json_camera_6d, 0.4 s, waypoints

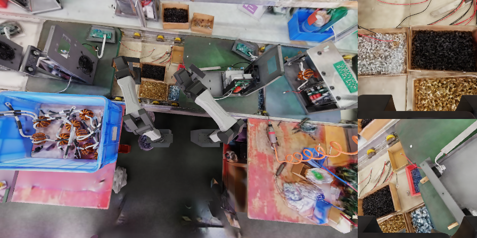R 17 -224 729, -1 -58 81, 81 47 35, 42. L -282 -256 785, -2 -39 92, 100 8 6, 31. Camera 898, 4 -12 -99
{"right": {"position": [0.017, -0.224, 0.729], "rotation": [0.589, -0.661, -0.465, 0.808, 0.474, 0.350], "gripper": 0.042}, "left": {"position": [-0.282, -0.256, 0.785], "rotation": [0.096, -0.916, -0.389, 0.995, 0.080, 0.055], "gripper": 0.031}}

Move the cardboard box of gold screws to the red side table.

{"right": {"position": [-0.083, -0.233, 0.794], "rotation": [0.775, -0.523, -0.353, 0.631, 0.672, 0.389], "gripper": 0.042}, "left": {"position": [-0.300, -0.246, 0.841], "rotation": [0.141, -0.948, -0.286, 0.990, 0.138, 0.030], "gripper": 0.030}}
